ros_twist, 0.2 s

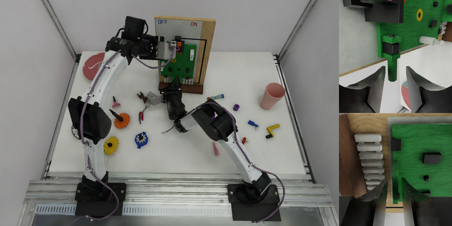R 507 4 83, 98 18 0, 0 0 100, 25. L 526 100 287, 57 -54 -61, -70 6 -71, 35. Camera -169 18 962, 49 2 -87, 1 -100 -1

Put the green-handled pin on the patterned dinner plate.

right_twist: {linear: {x: -0.001, y: 0.001, z: -0.002}, angular: {x: 0.00, y: 0.00, z: 0.00}}
right_gripper: {position: 0.026}
left_twist: {linear: {x: 0.000, y: 0.000, z: 0.000}, angular: {x: 0.00, y: 0.00, z: 0.00}}
left_gripper: {position: 0.035}
